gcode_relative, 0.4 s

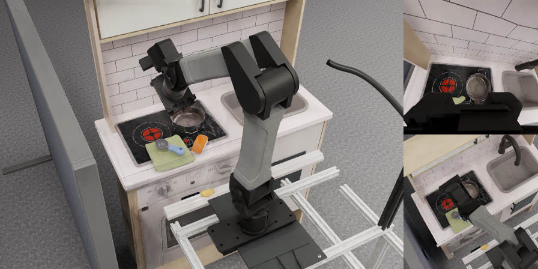R 359 18 96, 63 -17 -75, 1 -97 23, 22. Camera -495 382 847, 66 -34 -67, -45 -90 1

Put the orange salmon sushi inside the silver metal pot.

G91 G1 X-24.6 Y-7.2 Z-6.0 A1.7 B-0.5 C-15.2 S51.3
